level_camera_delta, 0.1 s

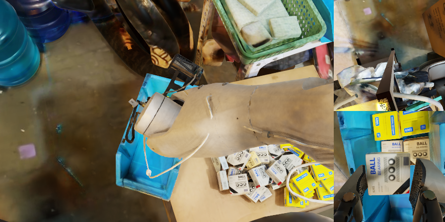R -1 855 327, -2 89 46, 87 24 -43, 49. L -375 542 183, -1 83 56, 100 3 -3, 121. Camera 1016, 0 94 35, 100 0 0

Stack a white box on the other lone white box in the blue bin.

R482532504505492501457
